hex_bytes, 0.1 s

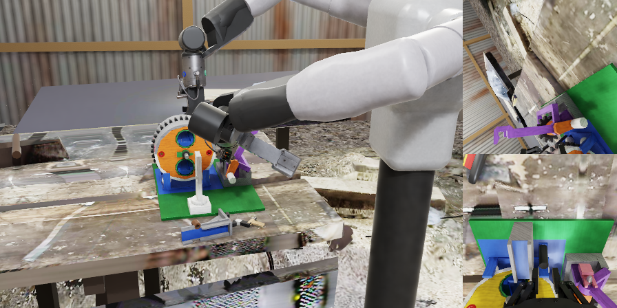R -86 450 1265, 6 97 -23, 98 -1 20, 18. L 11 401 1093, 12 48 87, -47 80 -38, 45. Camera 531, 0 36 93, 100 0 0

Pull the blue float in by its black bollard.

7FC7FF7FE800800800BDD8217FA80285D7C2732670
